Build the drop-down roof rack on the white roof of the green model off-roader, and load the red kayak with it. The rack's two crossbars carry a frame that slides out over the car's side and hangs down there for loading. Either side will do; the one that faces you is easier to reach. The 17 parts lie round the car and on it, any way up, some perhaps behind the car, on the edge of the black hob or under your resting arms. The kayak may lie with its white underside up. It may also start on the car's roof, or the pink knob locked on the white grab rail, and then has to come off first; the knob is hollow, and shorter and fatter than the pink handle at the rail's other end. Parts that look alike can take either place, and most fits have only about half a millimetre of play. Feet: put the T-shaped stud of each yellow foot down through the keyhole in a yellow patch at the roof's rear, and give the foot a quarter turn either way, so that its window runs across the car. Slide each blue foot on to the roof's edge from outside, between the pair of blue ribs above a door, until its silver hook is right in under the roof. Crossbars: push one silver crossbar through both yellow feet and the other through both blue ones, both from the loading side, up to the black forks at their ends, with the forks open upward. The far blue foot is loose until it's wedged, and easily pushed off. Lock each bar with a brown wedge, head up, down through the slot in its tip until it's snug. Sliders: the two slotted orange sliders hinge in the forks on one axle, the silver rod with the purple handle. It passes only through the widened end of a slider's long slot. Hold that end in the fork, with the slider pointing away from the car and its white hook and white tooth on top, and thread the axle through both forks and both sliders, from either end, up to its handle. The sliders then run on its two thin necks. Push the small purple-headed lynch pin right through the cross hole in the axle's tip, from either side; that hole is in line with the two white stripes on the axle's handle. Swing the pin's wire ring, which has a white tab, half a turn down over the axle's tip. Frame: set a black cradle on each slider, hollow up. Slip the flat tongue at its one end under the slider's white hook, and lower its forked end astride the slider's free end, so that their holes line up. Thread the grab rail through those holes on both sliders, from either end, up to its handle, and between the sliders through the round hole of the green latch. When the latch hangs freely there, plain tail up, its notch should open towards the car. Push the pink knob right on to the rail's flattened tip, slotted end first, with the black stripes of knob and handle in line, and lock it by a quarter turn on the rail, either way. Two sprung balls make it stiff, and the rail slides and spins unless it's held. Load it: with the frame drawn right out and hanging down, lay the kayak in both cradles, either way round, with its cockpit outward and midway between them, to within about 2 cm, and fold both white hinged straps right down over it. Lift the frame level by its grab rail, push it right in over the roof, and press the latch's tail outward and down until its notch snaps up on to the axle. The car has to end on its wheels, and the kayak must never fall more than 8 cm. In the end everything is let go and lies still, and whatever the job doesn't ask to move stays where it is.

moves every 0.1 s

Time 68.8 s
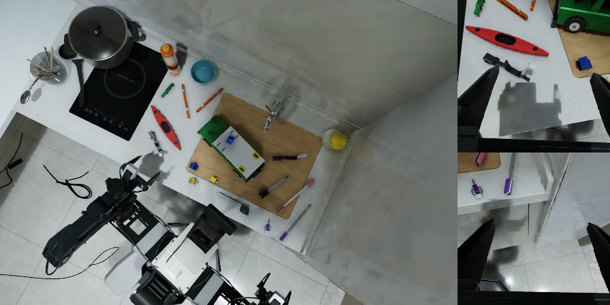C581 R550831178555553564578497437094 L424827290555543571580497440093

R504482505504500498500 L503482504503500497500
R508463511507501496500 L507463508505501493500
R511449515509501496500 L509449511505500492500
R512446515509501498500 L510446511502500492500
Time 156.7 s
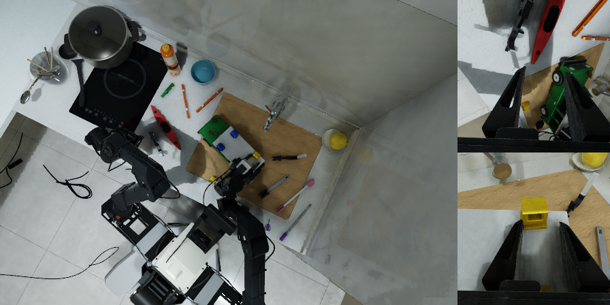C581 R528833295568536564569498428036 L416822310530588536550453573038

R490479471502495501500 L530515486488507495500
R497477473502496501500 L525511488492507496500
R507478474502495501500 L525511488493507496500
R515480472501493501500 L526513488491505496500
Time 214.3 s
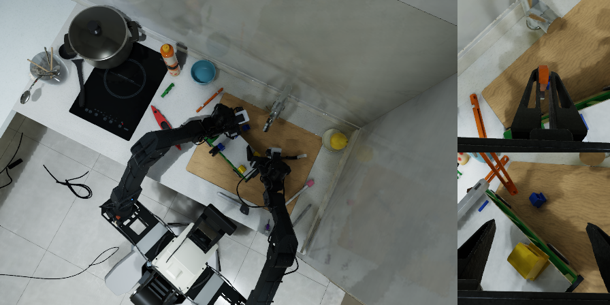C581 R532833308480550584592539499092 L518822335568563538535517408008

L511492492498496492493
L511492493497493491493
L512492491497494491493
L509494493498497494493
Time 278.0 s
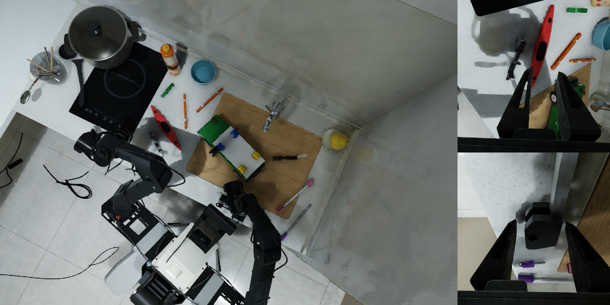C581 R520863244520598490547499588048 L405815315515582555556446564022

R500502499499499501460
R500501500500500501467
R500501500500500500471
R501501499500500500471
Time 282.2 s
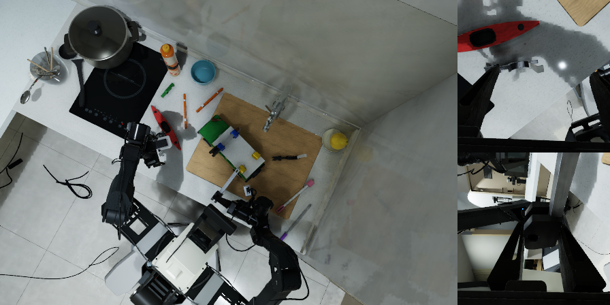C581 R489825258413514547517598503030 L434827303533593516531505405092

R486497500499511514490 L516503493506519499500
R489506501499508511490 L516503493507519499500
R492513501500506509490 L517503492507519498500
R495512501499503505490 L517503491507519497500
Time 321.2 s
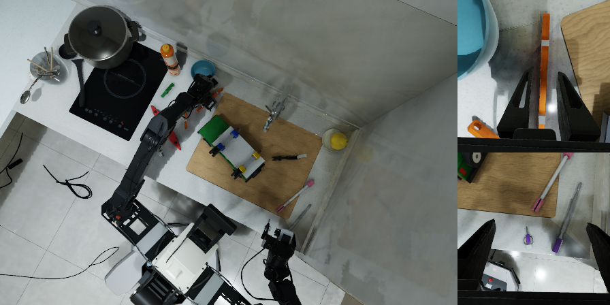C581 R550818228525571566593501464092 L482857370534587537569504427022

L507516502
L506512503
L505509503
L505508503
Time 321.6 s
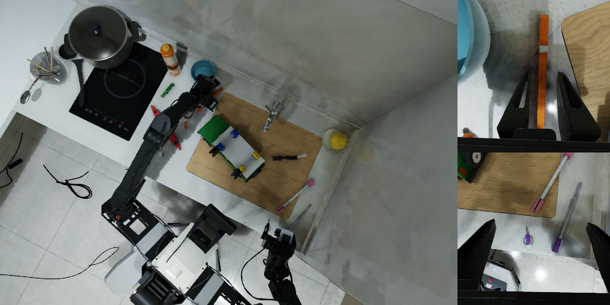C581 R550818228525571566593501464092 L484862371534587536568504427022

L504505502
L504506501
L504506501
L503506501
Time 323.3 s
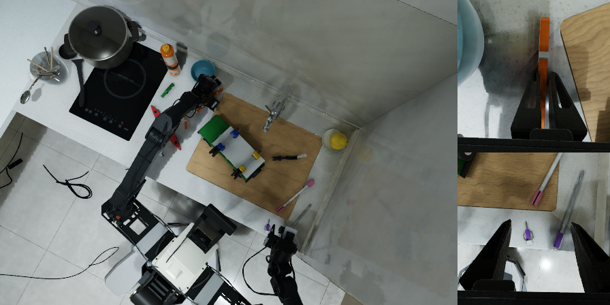C581 R552822228522578559591505459053 L485862372533588535569503427008

R517530502484507507473 L499470501
R517530502484507508486 L500467502
R517530502484507509500 L500467502
R517530502484508508500 L500478503
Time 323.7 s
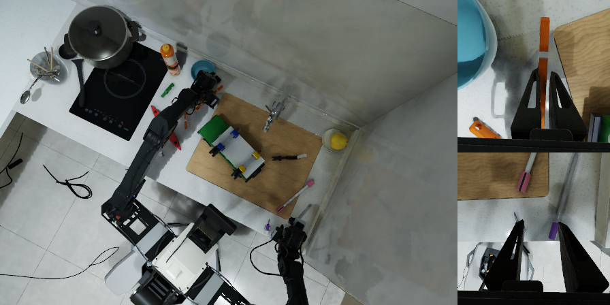C581 R558832228517589542587506451033 L485853371533588535569503427008

R517531502484508508500 L499490503
R515532502484507509500 L498498501
R516531502484507509500 L498500500
R510521501490504506500
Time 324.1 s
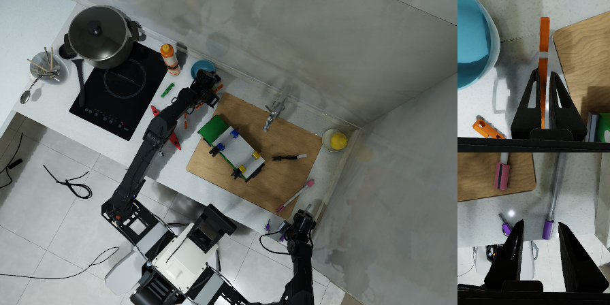C581 R564843228509598520580505441033 L485851372534587536569503428008

R509519501491503505500 L499498501
R508518500491504506500 L499498501
R509518502492505505500
R506515500493503504500
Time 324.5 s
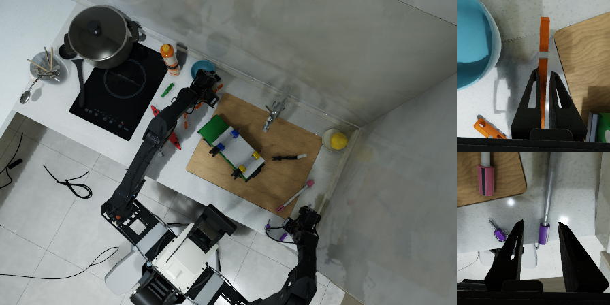C581 R567848228504599511577504437033 L485851372534587536569503428008

R505512501494502504500
R504511501495502504500
R504510501496502503500
R504510500496502503500
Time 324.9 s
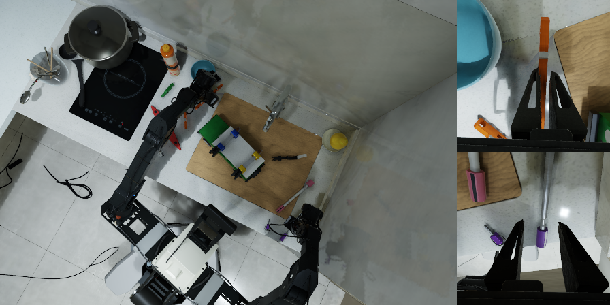C581 R569851229500600504576503435033 L485851372534587536569503428008

R504509500496502503500
R504509500496502503500
R503507500497502502500
R502505500
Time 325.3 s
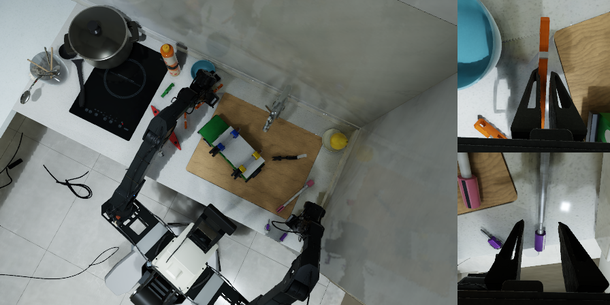C581 R570854229498600500574502433033 L485851372534587536569503428008

R500503500
hold
hold
hold
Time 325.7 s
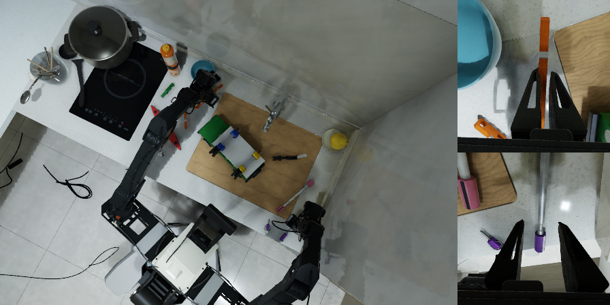C581 R570854229497600500574502433033 L485851372534587536569503428008

hold
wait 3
R501509499499499501493
R501516499499498501493
R501518498
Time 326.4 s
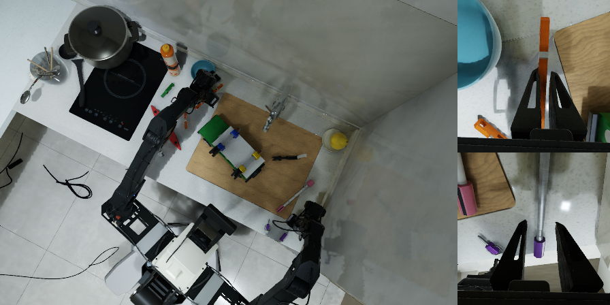C581 R571857229497600500574502433027 L485851372534587536569503428008

R499515497
R499512497
R500510498
R500510499
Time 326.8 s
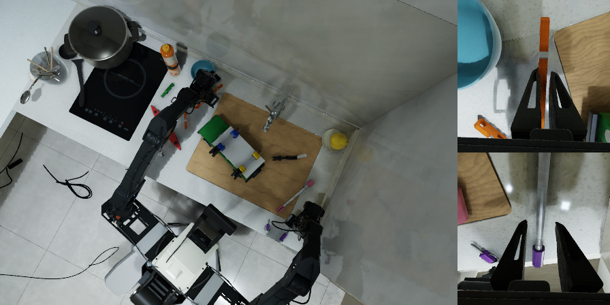C581 R571861229496600499574502433027 L485851372534587536569503428008

R499507499
R499507499
R499508499
R499507499
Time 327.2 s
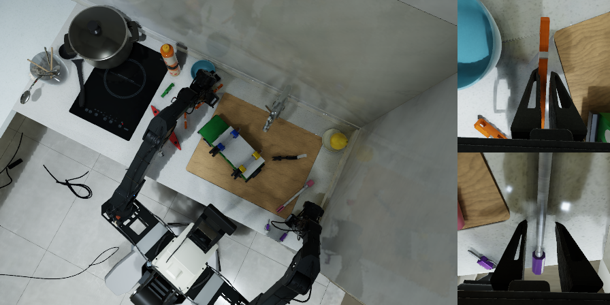C581 R571864229497600499574502433027 L485851372534587536569503428008

R499505498499499500473
R499502499500499500473
R500501499500499500488
R500501499500499500493
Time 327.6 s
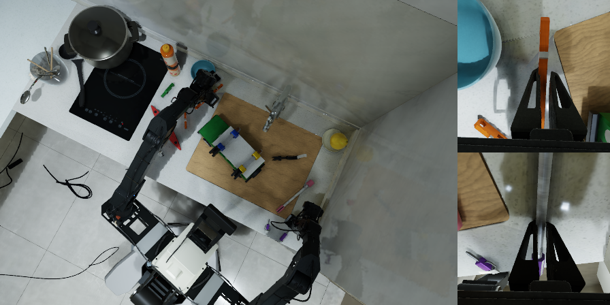C581 R571865228496600499575502434008 L485851372534587536569503428008

R500501499500499500493
R500501499500500500493
hold
hold
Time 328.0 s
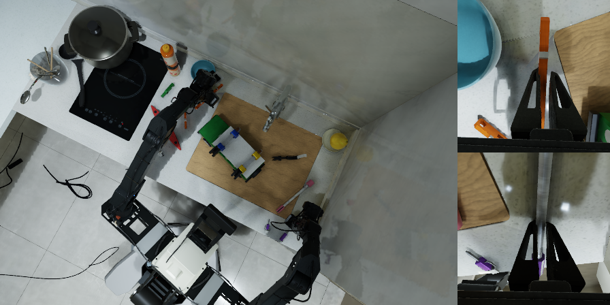C581 R571865229496600499575502434008 L485851372534587536569503428008

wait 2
R499489500
R499478500
R490477504500492499493
R482479510503484498493
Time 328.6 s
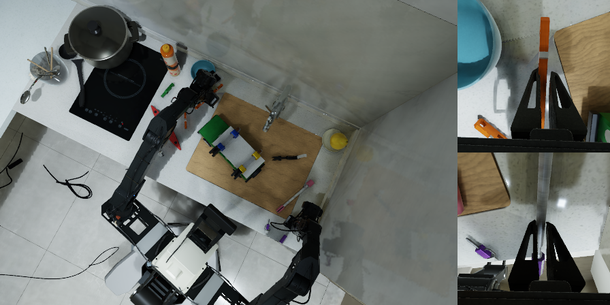C581 R569861227496600496577500436008 L485851372534587536569503428008

R474487511503480500493
R474492510502481500493
R473496509501482500493
R473498509501481500493
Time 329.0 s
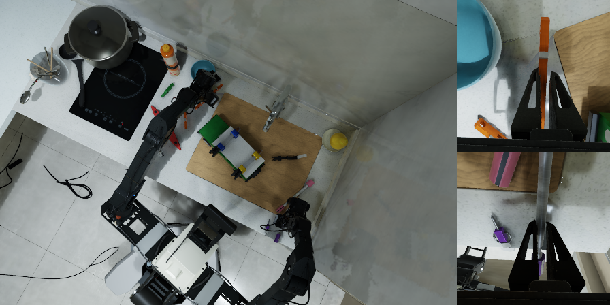C581 R558859231497600497593501463008 L485851372534587536569503428008

R473499508501481500493
R473498508501481500493
R472498508501481500493
R473498509501481500493
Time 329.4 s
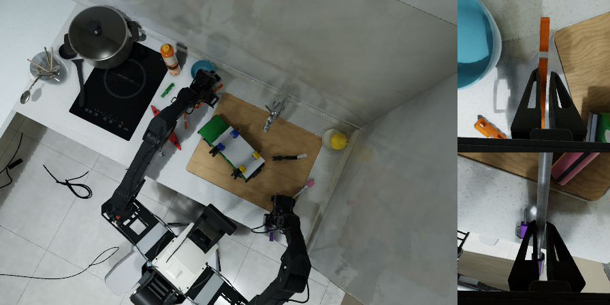C581 R549859233498600497599501485008 L485851372534587536569503428008

R473499509501481500493
R473499509501482500493
R473499509500482500493
R473499509500481500493
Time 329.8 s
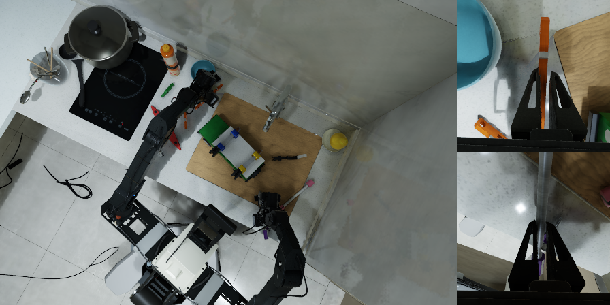C581 R539859235500600496599501511008 L485851372534587536569503428008

R473498509501481501493
R472498509501481501493
R473498509501481500493
R473499510501481500493
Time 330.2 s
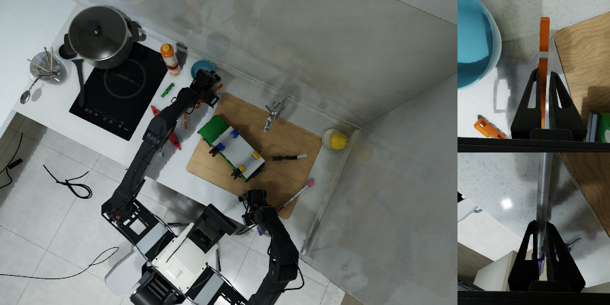C581 R528860238500600496591501541008 L485851372534587536569503428008

R473499509501482500493
R472498509501482500493
R482498506501489501493
R484498507501490501493
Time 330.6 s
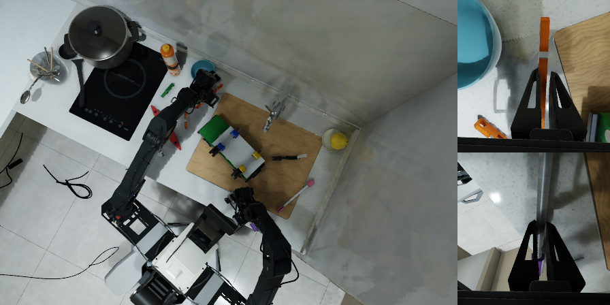C581 R519860240501600496581502559008 L485851372534587536569503428008

R485497507501489500493
R483497507501489500493
R489498505501493500493
R492498505501495500493
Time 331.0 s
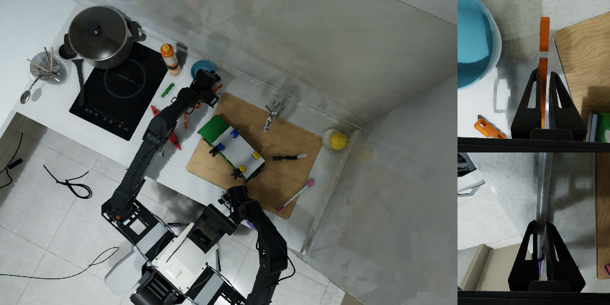C581 R515861242502600496573502568008 L485851372534587536569503428008

R492497505501494500493
R490496505501494500493
R490496504501494500493
R491497504501494501493
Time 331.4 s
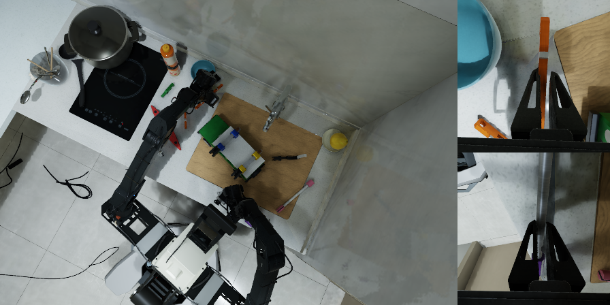C581 R512860243502600496567502574008 L485851372534587536569503428008

R492497504501494501493
R493497504501496500493
R495496504
R498496503
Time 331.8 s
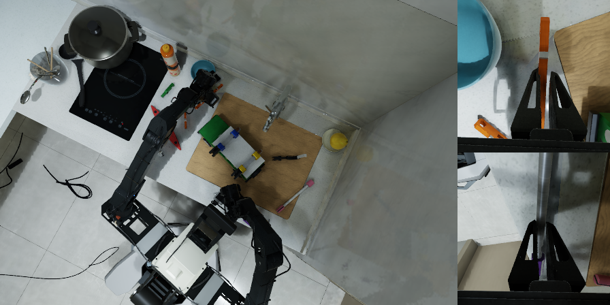C581 R510861243502600496564502577008 L485851372534587536569503428008

R499496503
R499496502
R499496502
R499496503
R500497502
R500498502
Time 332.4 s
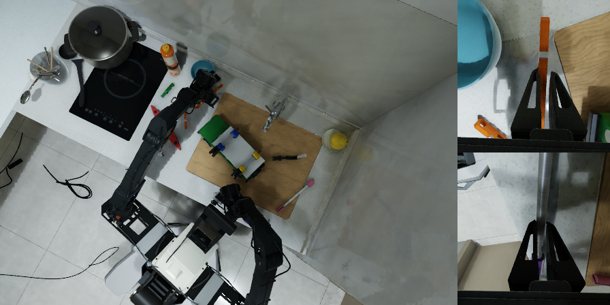C581 R510860244502600496564501577008 L485851372534587536569503428008

hold
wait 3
R501504500
R501507499
R501509499
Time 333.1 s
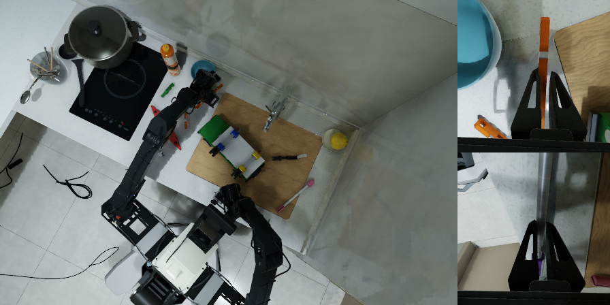C581 R510861244502600498564501577008 L485851372534587536569503428008

R502510498
R501507499
R500507498
R500508498500500499493
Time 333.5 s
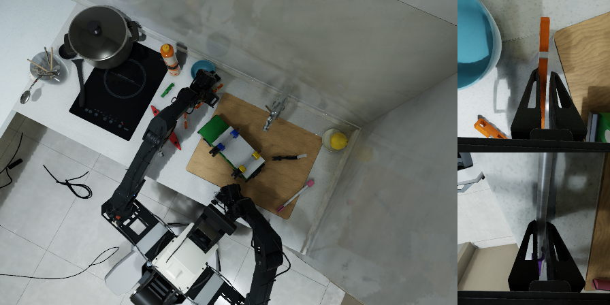C581 R510863244502600498564500577008 L485851372534587536569503428008

R500508498
R500506498499500500517
R501503499499500500517
R501502499499500500512
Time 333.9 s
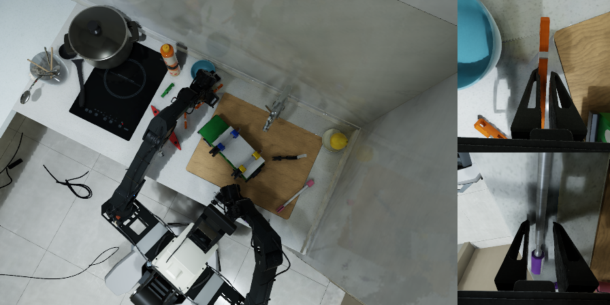C581 R510864244503600498564500577023 L485851372534587536569503428008

R500502499
R500503498
R501502499
hold
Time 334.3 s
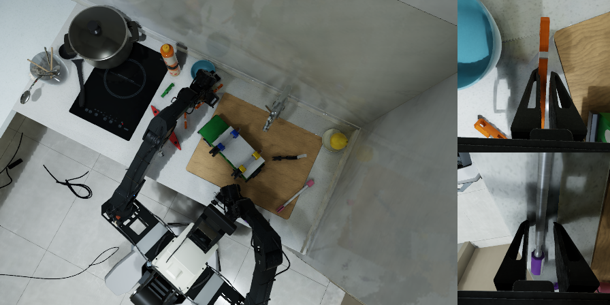C581 R510864244503600498564500577024 L485851372534587536569503428008

hold
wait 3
R499488500
R498476501501501500500
R499472502501508502511
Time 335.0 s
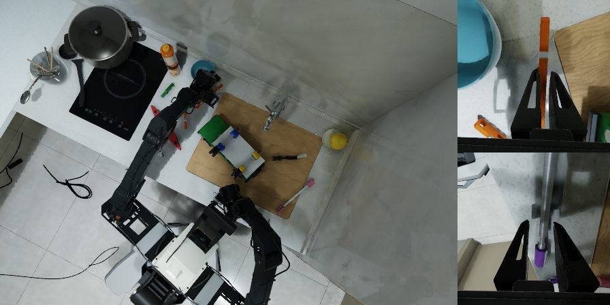C581 R509861243502600495565502576026 L485851372534587536569503428008

R501471502499513503511
R505481501497516504506
R505491501497518504500
R507497499497519503500
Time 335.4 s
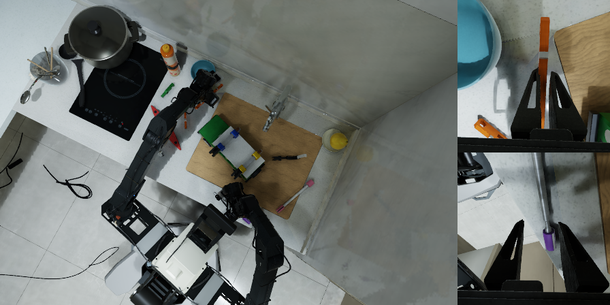C581 R510855242496600491579508561034 L485851372534587536569503428008

R506498498496518503500
R506497498496518504500
R506498498497518504500
R506498498497518503500
